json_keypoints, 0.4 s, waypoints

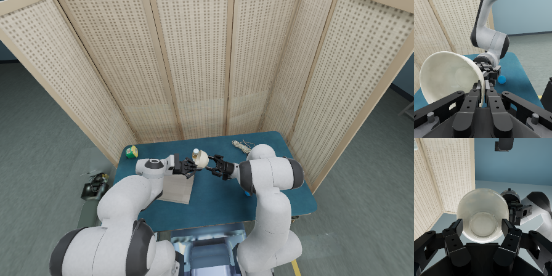R 463 -54 275, 20 91 37, -98 21 0, 64. L 420 5 296, 8 -93 -36, -99 -5 -10, 5. Camera -50 -19 1123, 64 -4 -77, -10 -100 -3
{"right": {"points": [439.3, -162.9, 230.5, 504.5, -63.1, 274.9, 422.1, -45.0, 275.1]}, "left": {"points": [410.2, 116.7, 339.0, 407.4, 4.6, 294.5, 432.6, 5.8, 297.1]}}

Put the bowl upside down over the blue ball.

{"right": {"points": [439.7, -164.9, 236.9, 477.0, -57.3, 276.9, 450.8, -51.6, 277.0]}, "left": {"points": [411.1, 119.1, 334.7, 410.6, 5.4, 295.1, 430.8, 6.4, 296.9]}}
